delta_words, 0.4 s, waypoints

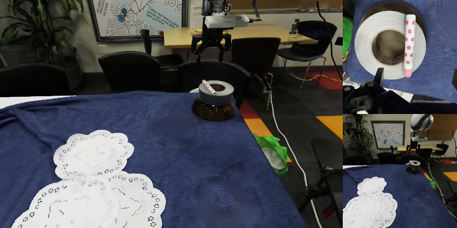R 146 257 733, 0 100 0, -98 1 -22, 88. Camera 479, -1 56 83, 100 2 0

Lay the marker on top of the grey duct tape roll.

done
